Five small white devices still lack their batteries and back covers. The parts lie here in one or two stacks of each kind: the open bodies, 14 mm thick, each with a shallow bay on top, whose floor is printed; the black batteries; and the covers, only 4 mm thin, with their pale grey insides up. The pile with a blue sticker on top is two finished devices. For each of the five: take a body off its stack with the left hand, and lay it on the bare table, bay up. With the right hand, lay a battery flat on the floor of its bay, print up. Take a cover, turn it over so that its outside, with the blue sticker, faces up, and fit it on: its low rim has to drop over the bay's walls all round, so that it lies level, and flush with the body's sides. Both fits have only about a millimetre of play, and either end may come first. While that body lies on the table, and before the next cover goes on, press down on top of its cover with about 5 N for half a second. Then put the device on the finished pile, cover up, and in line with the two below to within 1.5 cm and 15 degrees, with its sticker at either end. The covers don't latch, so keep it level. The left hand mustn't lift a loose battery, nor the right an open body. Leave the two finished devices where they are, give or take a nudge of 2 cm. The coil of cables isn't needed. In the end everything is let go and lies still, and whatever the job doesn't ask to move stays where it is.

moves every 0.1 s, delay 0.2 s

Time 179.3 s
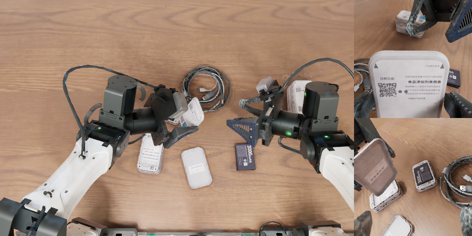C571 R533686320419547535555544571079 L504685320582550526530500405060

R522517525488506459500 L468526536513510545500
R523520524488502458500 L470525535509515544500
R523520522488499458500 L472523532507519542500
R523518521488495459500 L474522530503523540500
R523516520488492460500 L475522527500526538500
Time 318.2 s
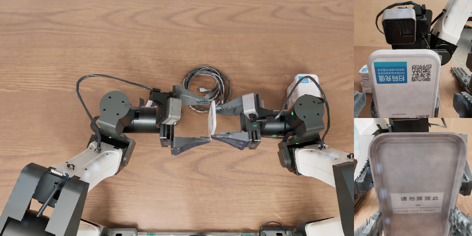C571 R516673309400501500500502600059 L516667309600500498498498400075

L501501502
L500502501
L500502501
L500502501
hold
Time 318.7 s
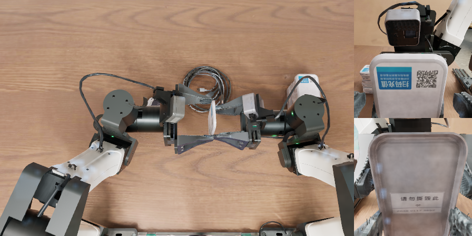C571 R516673309400501500500502600059 L517667309600501500500497400075

hold
hold
hold
L500500500501500500478
L500500500501500500478
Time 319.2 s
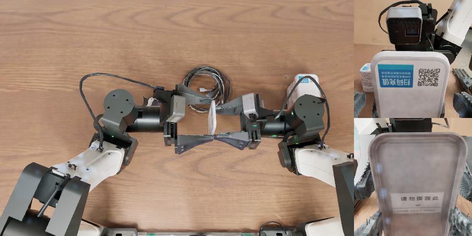C571 R516673309400501500500502600059 L517668310600501500500496400075

L500500500500500500489
L500500500500499500494
L500500500500499500494
L500500500500499500494
R500500499500500500527 L500500500500499500504
R500500499500500500527
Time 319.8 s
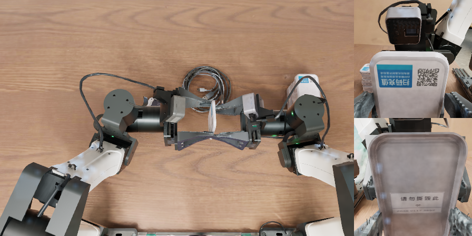C571 R516673309400501500500502600059 L517668310600501500500496400060

R500501499500500500515
hold
L499500498
L499500497
R508501507500504500500 L499500498
